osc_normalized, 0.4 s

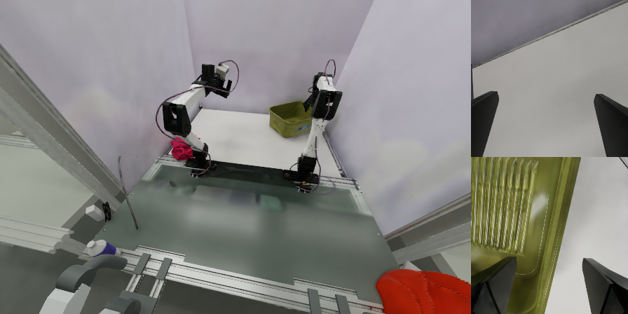R 443 -383 206, 40 -30 -86, -70 -71 -7, 66. L 354 237 350, 95 -23 -21, -29 -92 -28, 95. Camera -606 -9 687, 72 11 -69, 16 -99 1

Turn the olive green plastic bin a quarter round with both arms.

[0.046, -0.092, -0.039, 0.034, -0.008, -0.107, -0.39, 0.000, 0.000, 0.000, 0.000, 0.000, 0.000, -1.00]
